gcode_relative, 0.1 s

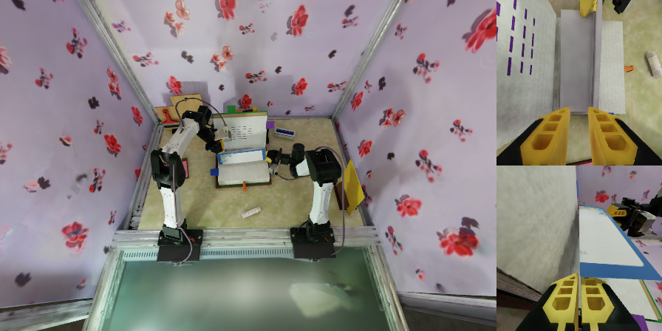R 397 -101 96, 30 95 -10, 1 11 99, 1. L 398 117 168, -1 -50 -86, -100 -7 6, 22. Camera -167 -2 963, 50 -1 -86, -2 -100 0

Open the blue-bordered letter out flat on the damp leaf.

T1 G91 G1 X0.0 Y-0.1 Z0.6 A0.2 B0.0 C0.1 S0.0
T2 G91 G1 X-1.5 Y-0.2 Z-6.7 A0.1 B-0.6 C0.1 S21.6
